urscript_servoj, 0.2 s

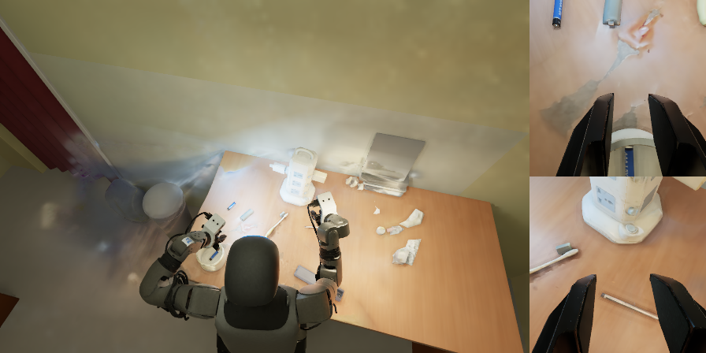R joints -43 -24 -9 -18 -39 85 76, 348 -191 152, 68 28 -68, 37 -93 -1, 38. L joints -21 69 -4 -30 -69 66 0, 266 153 91, 49 -40 -77, -62 -79 2, 24. Camera -128 -25 1074, 56 3 -83, 5 -100 0
servoj([-0.7496, -0.4247, -0.1589, -0.3123, -0.6790, 1.4886, 1.3217]) # right
rq_move(136) # right
servoj([-0.3750, 1.2013, -0.0763, -0.5295, -1.2031, 1.1576, 0.0017]) # left
rq_move(179) # left

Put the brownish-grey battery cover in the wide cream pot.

rq_move(134) # right
servoj([-0.6689, 1.0756, -0.3224, -0.3428, -1.1013, 1.2206, -0.0107]) # left
rq_move(162) # left
